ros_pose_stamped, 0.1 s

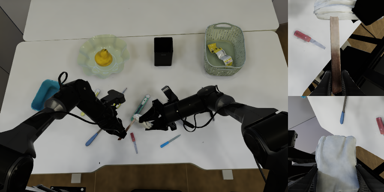R 249 39 131, -24 89 -39, -31 -45 -84, 37. L 210 117 138, -28 -47 -83, -50 -67 55, 10. Camera 8 1 887, 41 6 -91, 4 -100 -5
right_pose: {position: {x: 0.2489, y: 0.0388, z: 0.1311}, orientation: {x: -0.832, y: 0.068, z: 0.188, w: 0.518}}
right_gripper: {position: 0.0373}
left_pose: {position: {x: 0.2095, y: 0.1175, z: 0.1383}, orientation: {x: 0.912, y: -0.293, z: -0.066, w: 0.280}}
left_gripper: {position: 0.0098}

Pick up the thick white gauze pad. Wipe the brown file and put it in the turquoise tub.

right_pose: {position: {x: 0.2627, y: 0.0290, z: 0.1342}, orientation: {x: -0.828, y: 0.086, z: 0.176, w: 0.525}}
right_gripper: {position: 0.0000}
left_pose: {position: {x: 0.2121, y: 0.1288, z: 0.1367}, orientation: {x: 0.916, y: -0.286, z: -0.063, w: 0.272}}
left_gripper: {position: 0.0000}
